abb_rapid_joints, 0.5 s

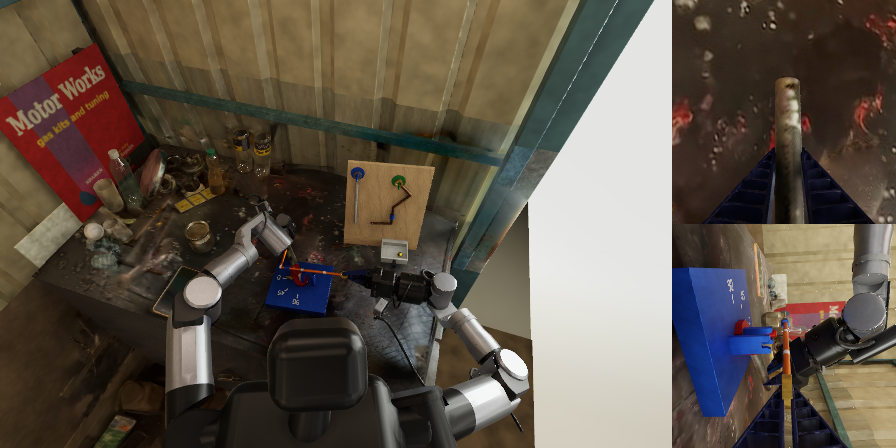R joints -30 -61 26 -90 -156 52 85, 437 -106 110, 23 97 -3, 2 3 100, 7. L joints -100 35 -85 -51 74 55 15, 666 102 44, 65 1 -76, 32 -91 26, 22. Camera -115 -40 1040, 63 -4 -78, -6 -100 0
T_ROB_R: MoveAbsJ [-30.1,-61.2,25.9,-89.8,-155.6,52.2,85.4], vmax, fine, tool0;
T_ROB_R: g_MoveTo 7.5;
T_ROB_L: MoveAbsJ [-100.4,34.9,-84.9,-50.7,73.8,54.8,15.5], vmax, fine, tool0;
T_ROB_L: g_MoveTo 22.2;

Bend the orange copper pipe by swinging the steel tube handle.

T_ROB_R: MoveAbsJ [-30.8,-59.9,26.9,-89.4,-154.7,50.9,85.0], vmax, fine, tool0;
T_ROB_R: g_MoveTo 0.0;
T_ROB_L: g_MoveTo 0.0;
